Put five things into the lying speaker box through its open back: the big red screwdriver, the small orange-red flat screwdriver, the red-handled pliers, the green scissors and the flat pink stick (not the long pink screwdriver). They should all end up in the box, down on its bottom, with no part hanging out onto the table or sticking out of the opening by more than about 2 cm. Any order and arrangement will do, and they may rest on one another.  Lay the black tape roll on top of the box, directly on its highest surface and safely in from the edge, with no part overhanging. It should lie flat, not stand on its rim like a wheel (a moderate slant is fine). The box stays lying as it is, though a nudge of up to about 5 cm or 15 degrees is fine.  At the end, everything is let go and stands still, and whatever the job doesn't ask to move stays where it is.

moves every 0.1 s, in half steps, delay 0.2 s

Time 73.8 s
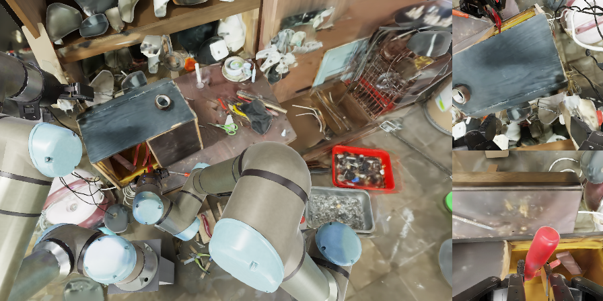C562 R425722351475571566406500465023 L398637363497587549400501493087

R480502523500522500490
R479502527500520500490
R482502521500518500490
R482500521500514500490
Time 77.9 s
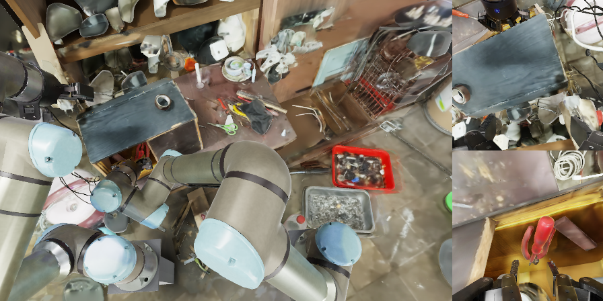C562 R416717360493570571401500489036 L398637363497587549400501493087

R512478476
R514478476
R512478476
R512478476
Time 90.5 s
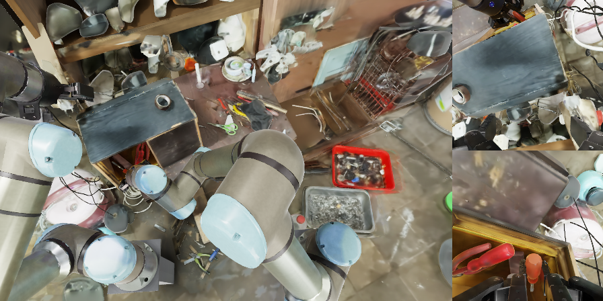C562 R407725348448577538441500419019 L398637363497587549400501493087

R486504524
R487504526
R484506530
R488504522
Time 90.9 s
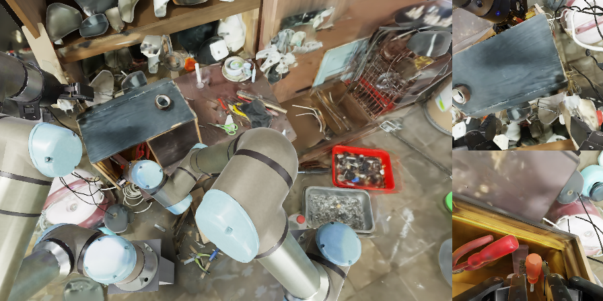C562 R404725353448577538441500420019 L398637363497587549400501493087

R488510522
R490512523
R491512519
R494512513
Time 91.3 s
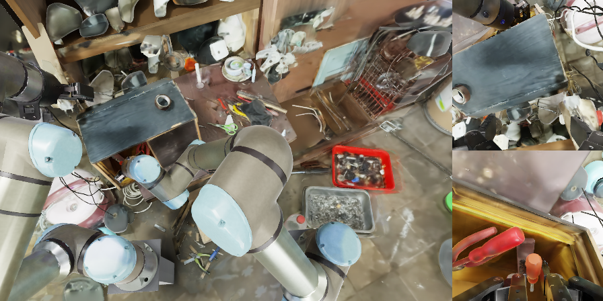C562 R401726357448577538441500420019 L398637363497587549400501493087

R494514511
R496512509500500498514
R499504506500500500513
R502502500500500500513
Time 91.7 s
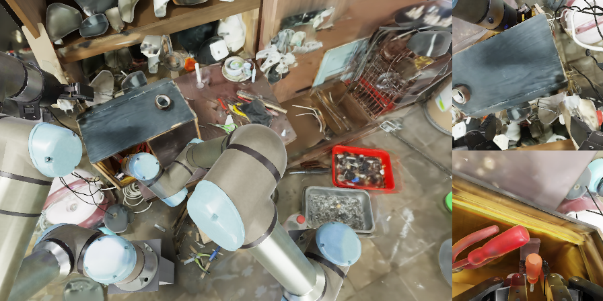C562 R400729360448577538441500420019 L398637363497587549400501493087

R500500500500500500506
hold
hold
hold
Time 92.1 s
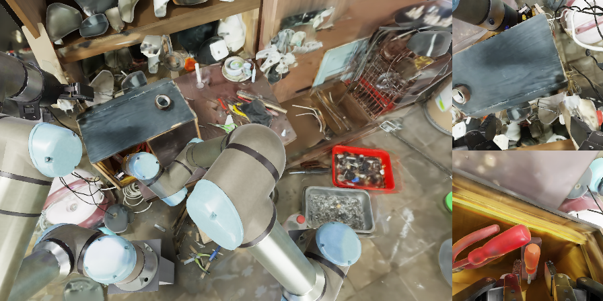C562 R400729360448577538441500420032 L398637363497587549400501493087

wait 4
R505492493
R510482488
R513474482
R510478488
R511482484
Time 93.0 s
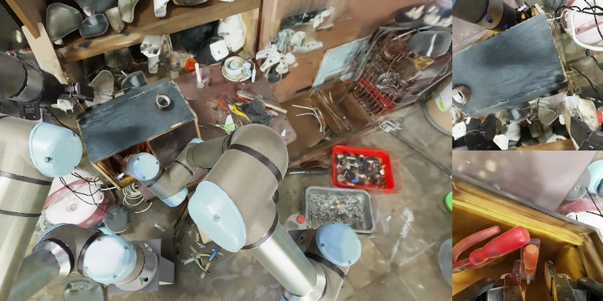C562 R401727359449577538441500420032 L398637363497587549400501493087

R511482482
R514478476
R511482484
R511482482
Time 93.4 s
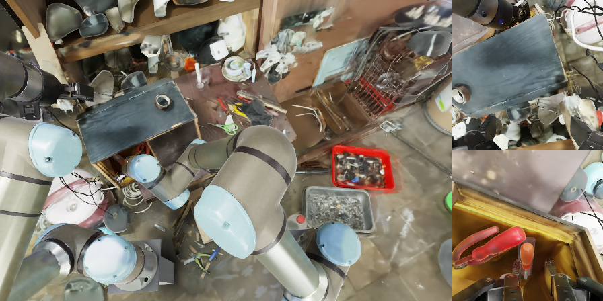C562 R403723355449577538441500420032 L398637363497587549400501493087

R511482482
R514478476
R511484482
R511484482500500500513
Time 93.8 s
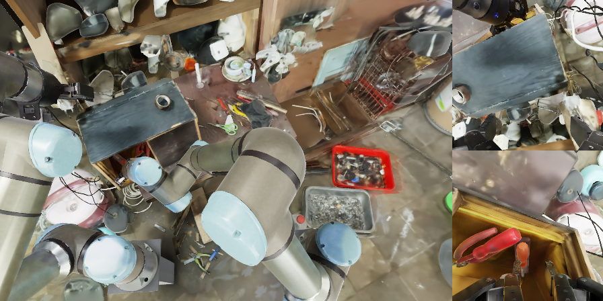C562 R405721352449577538441500420032 L398637363497587549400501493087

R512484480500500500513
R514478476500502500512
R509484481
R511484482500500500516
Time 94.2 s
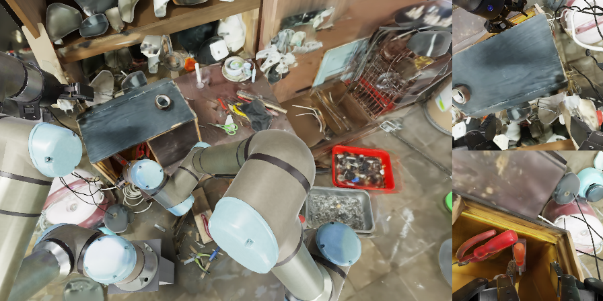C562 R407718348449577538441500420044 L398637363497587549400501493087

R512484480500500500516
R514478476500500500516
R509484481
R511484482500500500516
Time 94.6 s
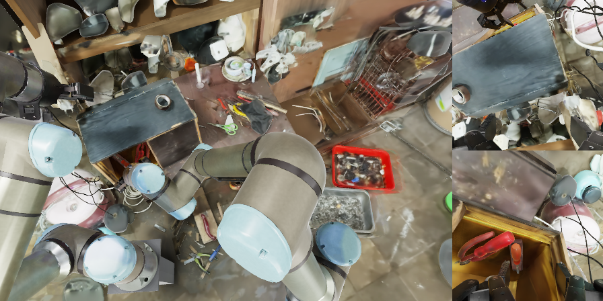C562 R409715344449577538440500420059 L398637363497587549400501493087

R512484480500500500516
R514478476500500500516
R511484482
R506490491
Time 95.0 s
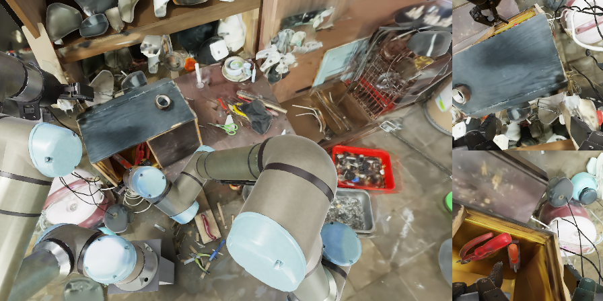C562 R411713341449577538440500420075 L398637363497587549400501493087

R502498498
hold
hold
R513498504500498500500
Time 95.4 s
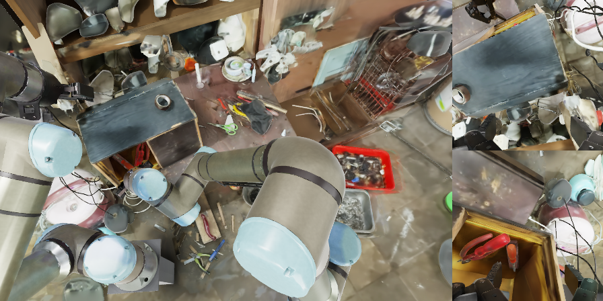C562 R412711339449577538440500420077 L398637363497587549400501493087

R552502514499494496500
R604506523497486493500
R651510521496480491500
R675514507496476491500
R681516486497474493500
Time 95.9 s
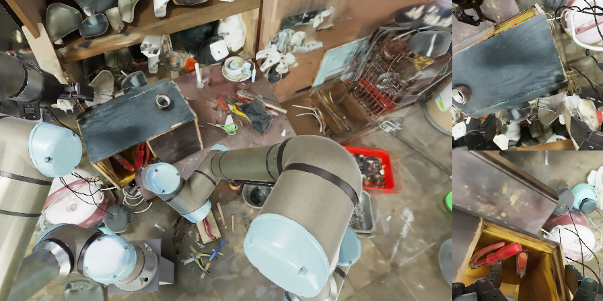C562 R424712341449579534445501417077 L398637363497587549400501493087

R670520468498474498500
R644520455500478502500
R608518454499482504500
R565512467499488504500
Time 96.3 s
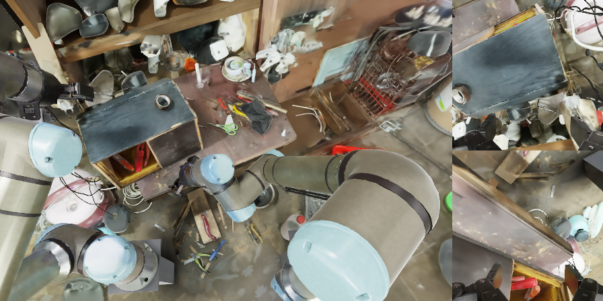C562 R455716338447581524459501409077 L398637363497587549400501493087

R527504485
R507500497
R500500500
hold
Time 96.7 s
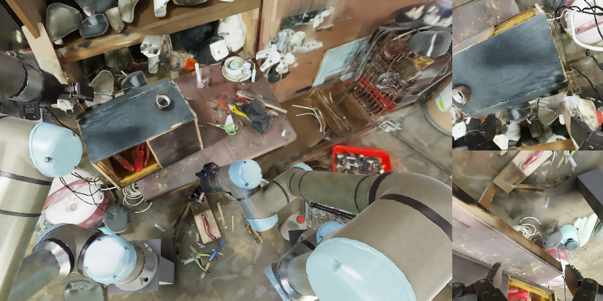C562 R466718333444580520465500406077 L398637363497587549400501493087

hold
R501502516
R507506560
R521510622498498498500
R541516678
R567518715
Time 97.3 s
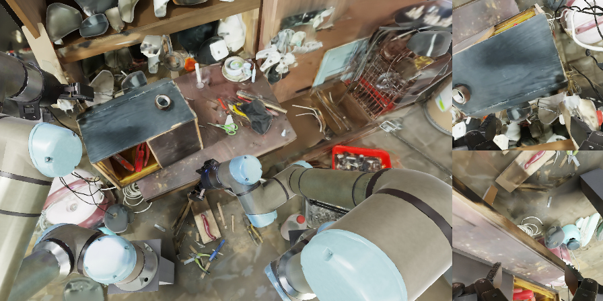C562 R468718343444581520465500406077 L398637363497587549400501493087

R597520731501498504500
R620516727503498509500
R631516700504500511500
R620512658504502509500
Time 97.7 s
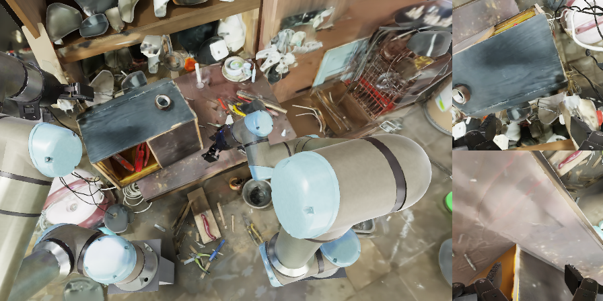C562 R480721377444580519467499406077 L398637363497587549400501493087

R586508597503502507500
R541504544
R510502510
hold
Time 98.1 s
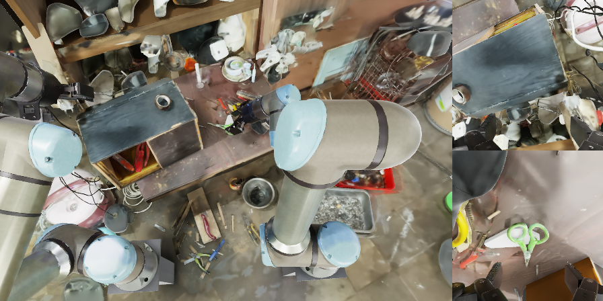C562 R499723403440577522466500406077 L398637363497587549400501493087

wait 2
R500512500502500498500
R500524500505502497500
R502534498507502497500
R502524498
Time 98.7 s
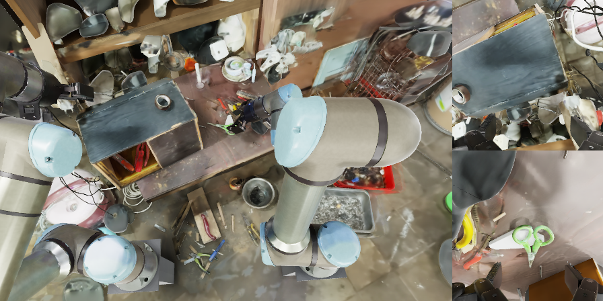C562 R500724404440577522466501406077 L398637363497587549400501493087

R502526498
R502528500502500498500
R502536498
R502524498
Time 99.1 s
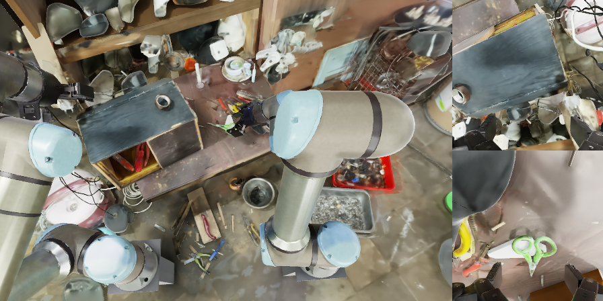C562 R500729404441577525465503406077 L398637363497587549400501493087

R500522498
R500524500
R500526500
R500520498
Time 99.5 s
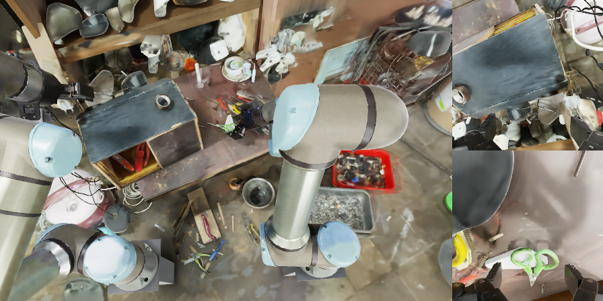C562 R500734404441577526465505406077 L398637363497587549400501493087

R500510498500502500460
R500506498500502500460
R500502500500500500460
R500502500500500500460
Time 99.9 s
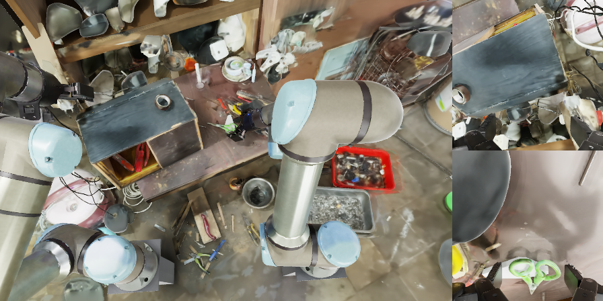C562 R500736404441577526465505407068 L398637363497587549400501493087

R500502498500500500460
R500502498498500500460
hold
hold
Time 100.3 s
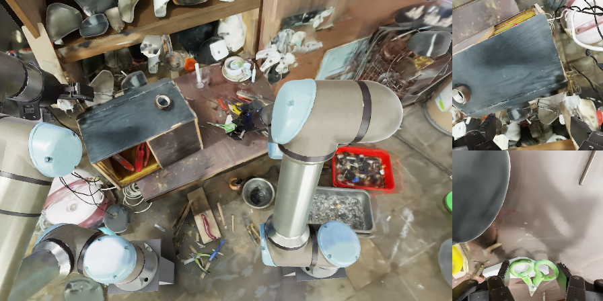C562 R500736404441576526465505407059 L398637363497587549400501493087

hold
hold
R500490500
R500478500
R500468500
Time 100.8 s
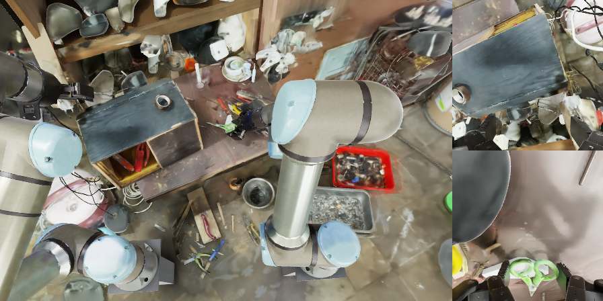C562 R500736404441577525465504406059 L398637363497587549400501493087

R500464502
R500464502
R500464502
R500466502
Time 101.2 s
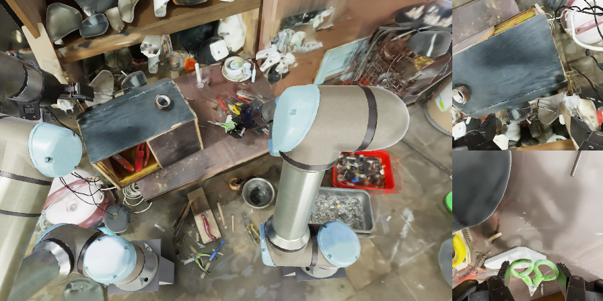C562 R500732404441577525465504406059 L398637363497587549400501493087

R502466502
R502466502
R502476502
R499488504
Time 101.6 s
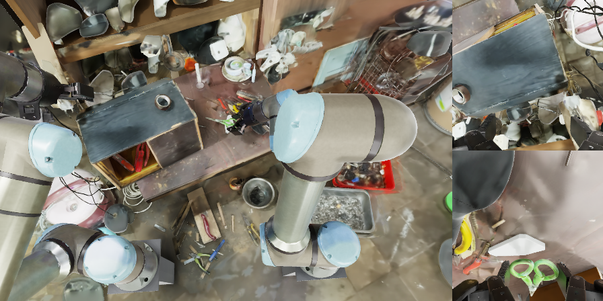C562 R500725403441577525465504406059 L398637363497587549400501493087

R499496504
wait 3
R500494480500504500490
R496482422496516497490
R495476347491528494490
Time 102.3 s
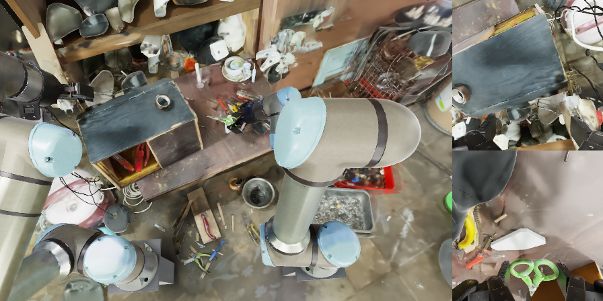C562 R500724404441577525465504406059 L398637363497587549400501493087

R501478291489540492490
R512494277491542494490
R519508302494540497490
R518514367496528499490
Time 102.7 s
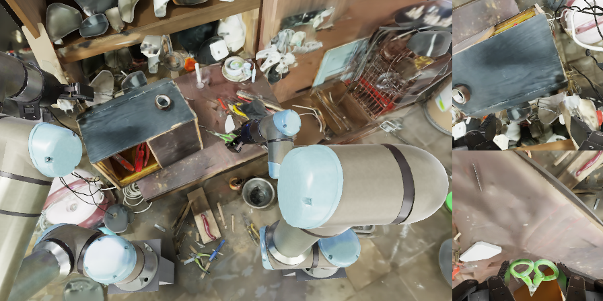C562 R501720371451581533445501416059 L398637363497587549400501493087

R509508439498514500490
R503502484
hold
hold
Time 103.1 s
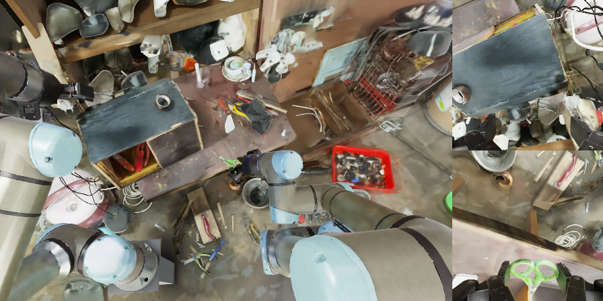C562 R503722354455581537436500423059 L398637363497587549400501493087

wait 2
R488498500500496500490
R458492498502486500490
R409484496504474503490
R364482486505464505490
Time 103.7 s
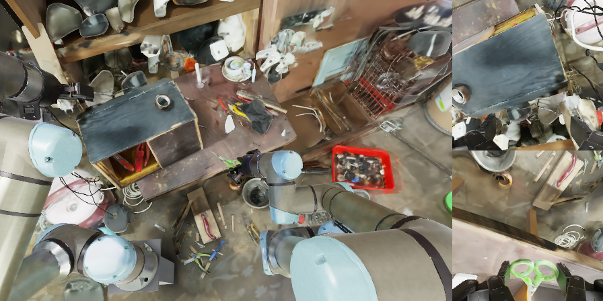C562 R502722354455581536437500422059 L398637363497587549400501493087

R329486469505458507490
R309494445504454509490
R304504424503454509490
R319512410501458508490
